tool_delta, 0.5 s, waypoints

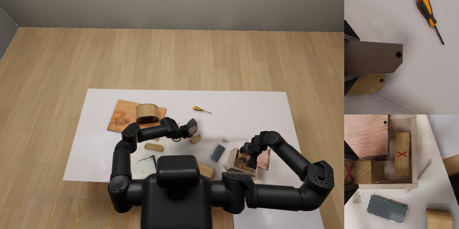R 453 1149 232, 0 100 0, -94 0 34, 33. L 106 1280 414, 41 87 28, 55 1 -83, 44. Camera 1375, -2 92 40, 100 2 0

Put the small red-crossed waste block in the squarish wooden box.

R501501533501501499486 L496547505499500500486
